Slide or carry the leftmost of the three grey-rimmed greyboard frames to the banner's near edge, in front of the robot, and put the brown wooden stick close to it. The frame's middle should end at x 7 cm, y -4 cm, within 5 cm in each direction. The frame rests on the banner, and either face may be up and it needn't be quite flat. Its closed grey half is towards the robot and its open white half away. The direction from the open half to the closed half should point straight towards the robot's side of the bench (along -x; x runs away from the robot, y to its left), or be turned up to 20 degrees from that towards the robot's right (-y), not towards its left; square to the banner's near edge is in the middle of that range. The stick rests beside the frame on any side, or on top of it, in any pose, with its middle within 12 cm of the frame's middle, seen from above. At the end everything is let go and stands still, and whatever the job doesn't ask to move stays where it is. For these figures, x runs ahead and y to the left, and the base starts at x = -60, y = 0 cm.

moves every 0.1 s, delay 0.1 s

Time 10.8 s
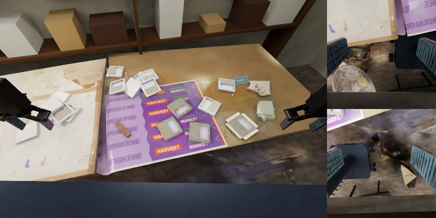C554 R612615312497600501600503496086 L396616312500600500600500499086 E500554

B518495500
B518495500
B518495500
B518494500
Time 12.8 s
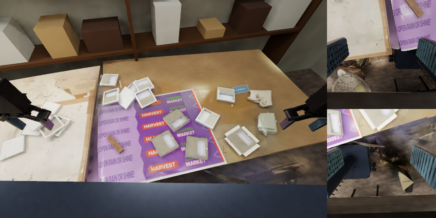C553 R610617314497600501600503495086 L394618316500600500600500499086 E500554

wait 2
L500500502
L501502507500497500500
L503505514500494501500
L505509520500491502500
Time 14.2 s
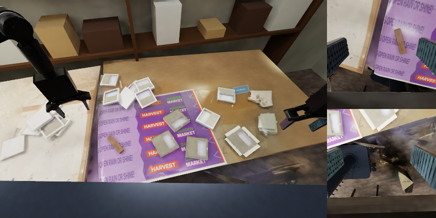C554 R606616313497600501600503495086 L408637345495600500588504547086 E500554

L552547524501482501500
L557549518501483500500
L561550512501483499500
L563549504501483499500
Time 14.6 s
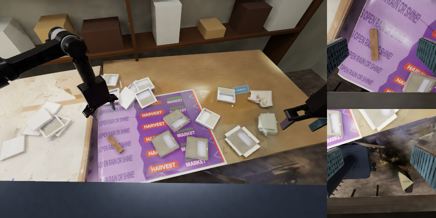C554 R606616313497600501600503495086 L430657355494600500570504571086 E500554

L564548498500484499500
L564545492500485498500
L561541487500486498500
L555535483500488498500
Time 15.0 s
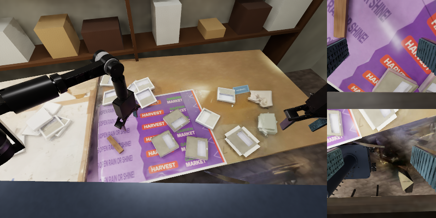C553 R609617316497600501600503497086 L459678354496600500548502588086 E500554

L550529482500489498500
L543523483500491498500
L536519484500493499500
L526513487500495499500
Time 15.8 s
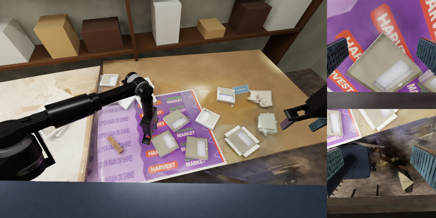C553 R609617316497600501600503497086 L483693345500600499529501596086 E500554

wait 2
R500501502
R499504507500499499500
R497508512499498498500
R494513518499497497500
R490519523499496496500
R486524527499495496500
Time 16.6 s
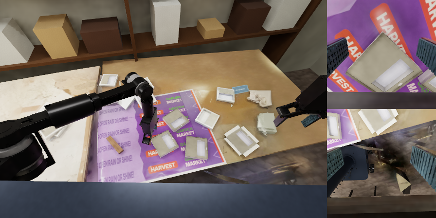C553 R607621323501600500600499500086 L483693345500600499529501596086 E500554

R481529529499495496500
R474534529499494495500
R467539529499492496500
R458545527499491497500
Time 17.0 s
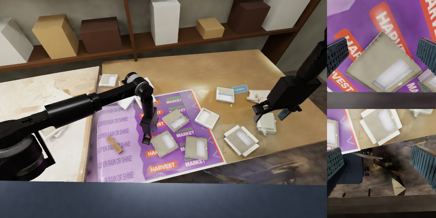C553 R598634336507600499599493508086 L483693345500600499529501596086 E500554

R451549522499490497500
R444552515499489498500
R438553509500489499500
R431555501499489500500
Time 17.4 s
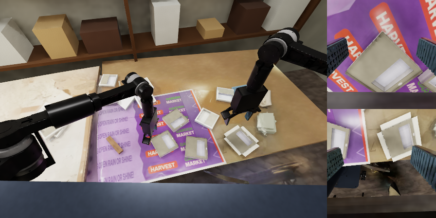C553 R577655345511599500597489523086 L483693345500600499529501596086 E500554

R426554493499489501500
R424551485499490502500
R424546478499490503500
R427540473499490504500
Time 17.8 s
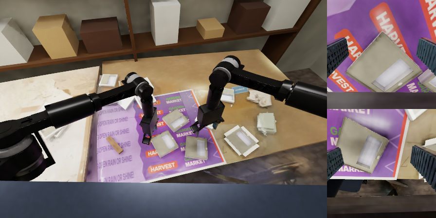C553 R547677342509600501593491537086 L483693345500600499529501596086 E500554

R431534471499491504500
R438528470500492504500
R445521471500494504500
R456515475499495503500
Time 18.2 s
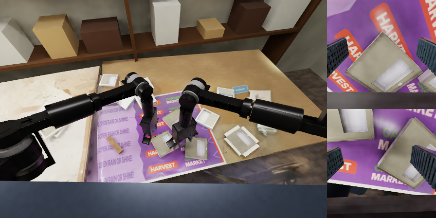C553 R519690331503600501588497548086 L483693345500600499529501596086 E500554

R469510481499496502500
R481506488
R493502495
hold
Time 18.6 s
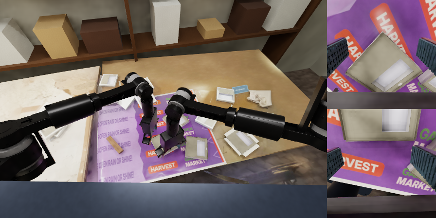C553 R508694324501600500586499552086 L483693345500600499529501596086 E500554

hold
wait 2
R500504500500500500495 L500504500500499500495
R499508499500500500495 L499508500500498500495
R499509498500500500495 L499509500500498500495
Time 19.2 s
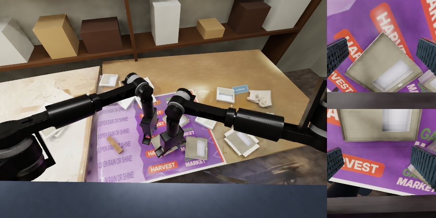C553 R508695324501600500586499551084 L483694345500600499528501596084 E500554

R498509498500499500494 L499509500500499500494
R499509498500499500494 L499508500500499500494
R499505499500500500495 L499505500500499500495
R499504499500500500494 L499505500
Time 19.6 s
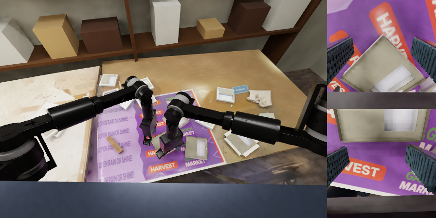C553 R507699324501600500586499552074 L483697345500600499526501597074 E500554

R499505499500500500494 L499505500
R500506499500500500495 L499505500
R499506498500500500494 L500505500
R499505498500500500494 L500505500
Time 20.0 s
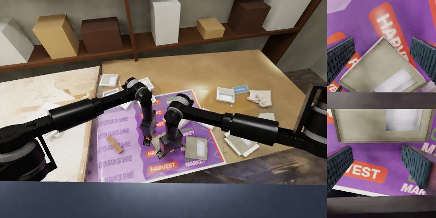C553 R507701324501600501586499552066 L482699345500600499525501597073 E500554

R499503499500500500495 L499504500
R499503501500500500494 L500503499500500500495
R499503502500500500494 L501503499500500500495
R499502501500500500495 L501502500500500500495
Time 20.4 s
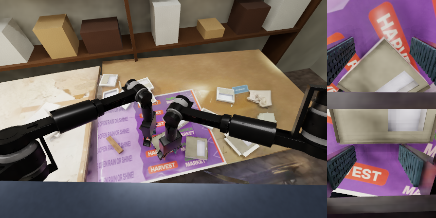C553 R507702324501600501586499552057 L482701345500600499525501597071 E500554

R499502501 L501502500500500500494
R499502502 L501502500500500500494
R499502502 L501502499500500500495
hold
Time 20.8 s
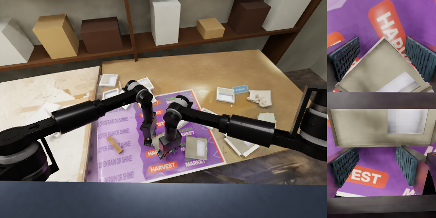C553 R506703324501600501586499551053 L483702344500600499525501597061 E500554

R499500501
R499500501 L501500500
R499501501 L501501500
R498501502 L501501499
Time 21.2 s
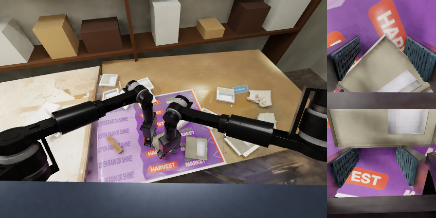C553 R506704325501600501586499552053 L483702344500600499525501597060 E500554

R498501502
R498500502 L501501499
R499500502 L502501499
R499501502 L502501499
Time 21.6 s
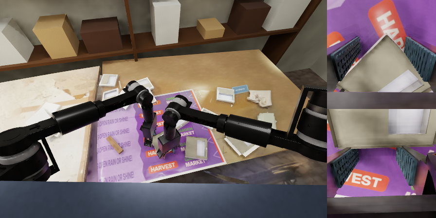C553 R505704325501600500586499552053 L483703344500600499525501597060 E500554

hold
hold
hold
hold
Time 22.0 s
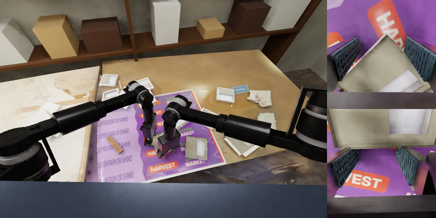C553 R505704325501600500586499552053 L483703345499600500525501597060 E500554

hold
L500500500500500500495
L500500500500500500495
L500500500500500500495
L500500500500500500494
L500500500500500500495
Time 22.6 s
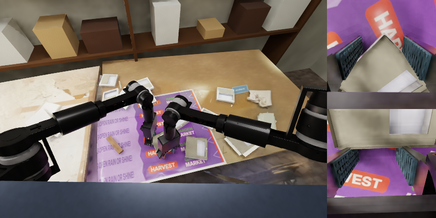C553 R505704325501600500586499552053 L483703345500600500524500597055 E500554

L500500500500500500494
L500500499500500500494
L500500499500500500495
L500500499500500500495
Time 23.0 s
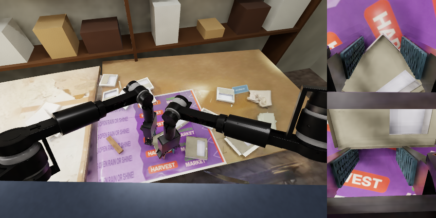C553 R505704325501600500586499552053 L483703346500600501524499597050 E500554

L500500499500500500507
hold
hold
hold
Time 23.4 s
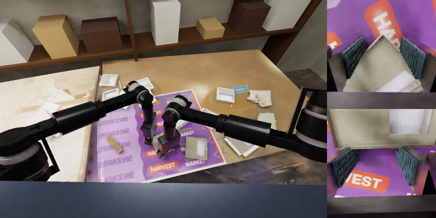C553 R505705325501600500586499552053 L483703346500600501524499597049 E500554

R499499498500496500500 L498499494499496500500
R499497496500492500500 L495498488499492500500
R500497496499491500500 L494498487499491500500
R500498497499493501500 L494498490500493500500
R499499497500493501500 L494499490500493500500
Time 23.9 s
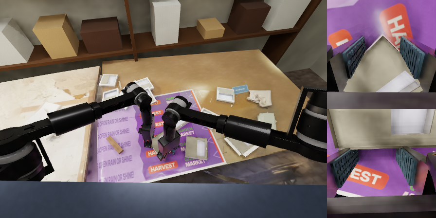C553 R505704323501600499580500561053 L481702341500600500514500599048 E500554

R500500496501491500500 L494500488500491500500
R500500496500491500500 L494500487500491500500
R500500497500493500500 L495500490500494500500
R499500497500493500500 L495500491500493500500
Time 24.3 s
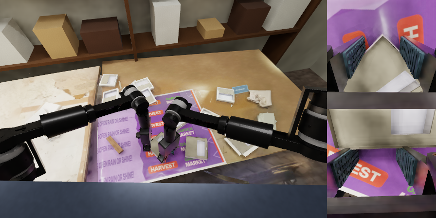C553 R505704322500600499571500571053 L479702336500600500501500600048 E500554

R499500497500491500500 L495500489500491500507
R499500497500491500500 L495500487500491500500
R499500498500494500500 L495500491500493500500
R499500498500494500500 L495500491500493500500
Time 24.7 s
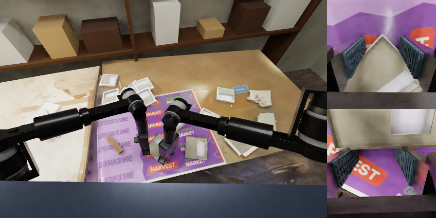C553 R505704321501600499561501579053 L477702332499600500489500599047 E500554

R499500497500491500500 L496500488500491500500
R498500496500491500500 L495500487499490500500
R498500498500494500500 L497500491500494500500
R498500498500493500500 L497500491500494500507
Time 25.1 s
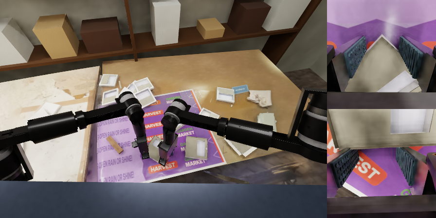C553 R504704319501600499551501586053 L475702327499600499476500597046 E500554

R498500497500491500500 L496500488500490500500
R498499497500490500500 L496500486500490500500
R499500498500494500500 L497500491500494500500
R498500498500494500500 L497500492500494500500
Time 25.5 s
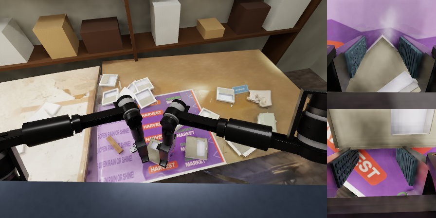C553 R504704319501600499540501592053 L473702322499600499464500593045 E500554

R497500498500491500500 L497500488500491500500
R496500497500490500500 L496500487500489500507
R497499498500494500500 L497500492500494500500
R498499498500494500500 L498500492500494500500
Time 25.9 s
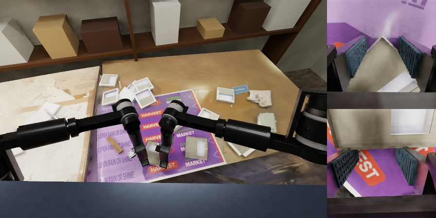C553 R503704318501600499528501596053 L472702318499600499453500588045 E500554

R497500498500491500500 L498500488500490500500
R496500498500490500500 L497500486500490500500
R495500498500489501500 L497500487500489500500
R495500497500489501500 L497500486500489500500
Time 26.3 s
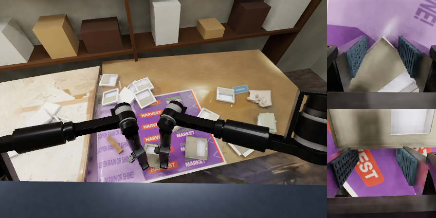C553 R501704317501600499514500599053 L471702313500600499440500580043 E500554

R495500497500490500500 L497500487500490500500
R495500498500490500500 L498500487500489500507
R494500498500489500500 L498500487500489500500
R494500497500490500500 L498500488500490500500
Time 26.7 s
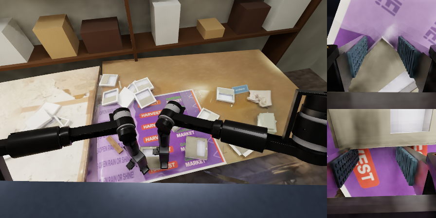C553 R500704317501600500497500600053 L470702307500600499428500569042 E500554

R493500497500490500500 L499501488500490500507
R493501498500489500500 L499502488500489500500
R493501497500490500500 L499502489500490500500
R501500499500495500500 L499501494500495500514
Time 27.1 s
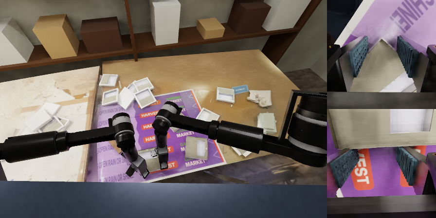C553 R497704317501600500480500598053 L470702302500600499417500556040 E500554

R508500501 L499500499500499500514
R506500501 L500500500500500500511
R503500501 L500500501500500500513
L500500501500500500512
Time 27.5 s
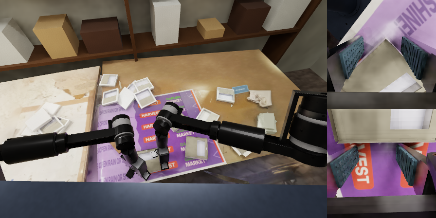C553 R498704316500600500478500598053 L470702300500600499416501554053 E500554

L500500501500500500509
hold
hold
hold
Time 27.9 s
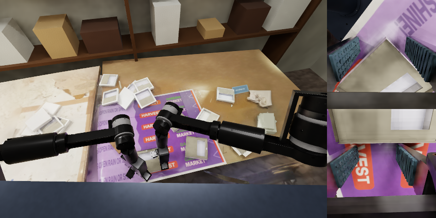C553 R497704316500600500478500598053 L470702300500600499416501555062 E500554

hold
R501494500 L500494500
R502488501 L500488500
R503480501 L499479500
R503472501 L499472500
R502482501 L500483501
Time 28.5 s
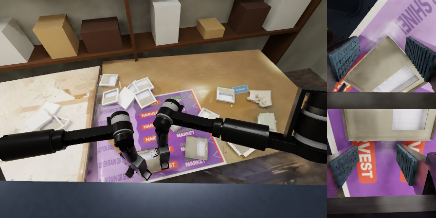C553 R498698315500600500477500597053 L471696300501600499416501555062 E500554

R501495502 L500496501
R500500501
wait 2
R508485500 L495485504501492501495
R516470500 L491470509501484501495
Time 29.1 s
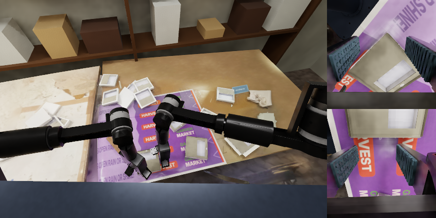C553 R499693316500600500477500597053 L470692300501600499415501552062 E500554

R529465502 L485464516501482500495
R538465502 L480464520501482500500
R541465503 L478465522500482500500
R540465502 L479465522500482500500
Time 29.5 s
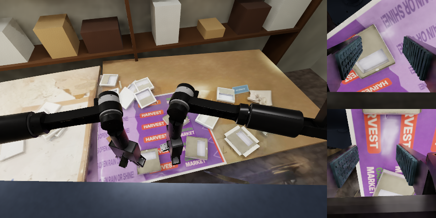C553 R511679315500600500477500597053 L464677307500600500404500528056 E500554

R540465502 L479464522500482500500
R540465502 L479465521500482500500
R524480503 L488480512501490500500
R506496502 L497495503
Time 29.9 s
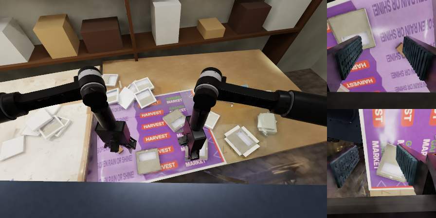C553 R527665316500600500478500598053 L455664316500600500400500503056 E500554

hold
hold
hold
L498506506499494500500
L491520521499481499500
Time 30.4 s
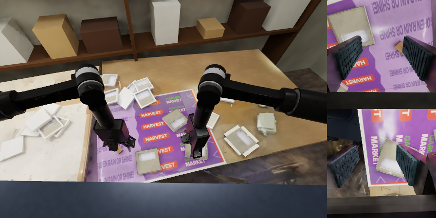C553 R528664317501600500478500598053 L455663316500600500400500500056 E500554

L479537537499466498500
L465550544499457499500
L453555541500457500500
L452550531500464502500
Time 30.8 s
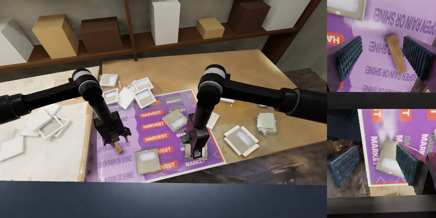C553 R528664317501600500478500598053 L445679331502600499413501450056 E500554

L466533518500477502500
L486514506500492501500
L497503501
hold
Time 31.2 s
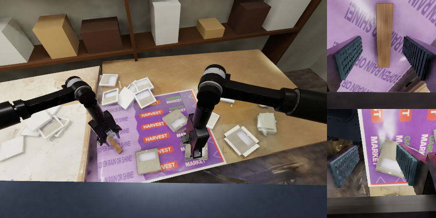C553 R528664317501600500478500598053 L433691338500600500431500428056 E500554

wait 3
L499504500
L499508500
L499509500
L498508500
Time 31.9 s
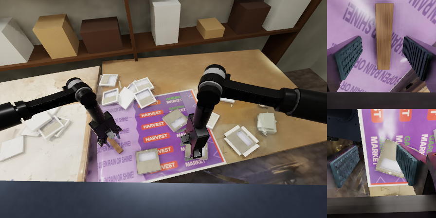C553 R528664317501600500478500598053 L433693338500600499431500428056 E500554

L498507500
L499507500
L499506500
L499505500
